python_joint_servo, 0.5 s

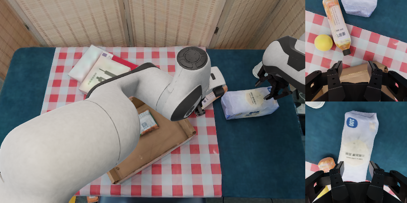R joints -30 20 10 -109 0 124 4, 570 -446 178, -5 9 -100, -93 -37 1, 50. L joints -20 23 -19 -110 1 142 -11, 511 -179 175, 7 -20 -98, -95 -30 0, 50. Camera 217 -30 869, 40 1 -92, 1 -100 -1
right.servo_j([-0.520, 0.343, 0.183, -1.905, 0.005, 2.165, 0.063])
right.gripper.move(0.050)
left.servo_j([-0.356, 0.394, -0.336, -1.921, 0.014, 2.475, -0.189])
left.gripper.move(0.050)

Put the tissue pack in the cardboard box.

right.servo_j([-0.595, 0.480, 0.152, -1.692, 0.047, 2.049, -0.045])
left.servo_j([-0.429, 0.567, -0.340, -1.659, 0.062, 2.387, -0.205])
